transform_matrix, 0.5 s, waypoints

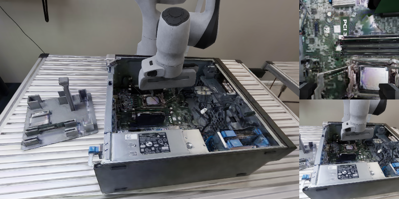R 297 134 82, -12 7 -99, 38 -92 -11, 78. Camera 765 150 477, -71 -11 -69, -26 96 11
matrix: 0.918 0.377 -0.120 0.297 0.387 -0.920 0.071 0.134 -0.084 -0.112 -0.990 0.082; gripper: 0.078

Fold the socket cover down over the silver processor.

matrix: 0.915 0.388 -0.112 0.301 0.396 -0.917 0.058 0.099 -0.080 -0.097 -0.992 0.102; gripper: 0.054
